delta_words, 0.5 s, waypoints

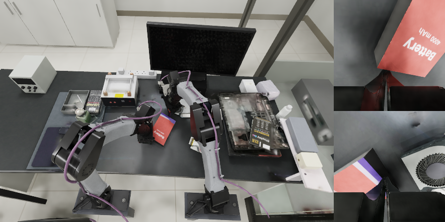R 20 797 520, -33 94 11, 84 24 50, 0. L -76 813 364, 20 94 26, 97 -22 4, 0. Camera 834, 1 83 56, 100 -1 0

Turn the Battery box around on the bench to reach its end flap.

R right 9 up 17 away 9 tipaway 1 tipright 2 L right 0 tipaway 0
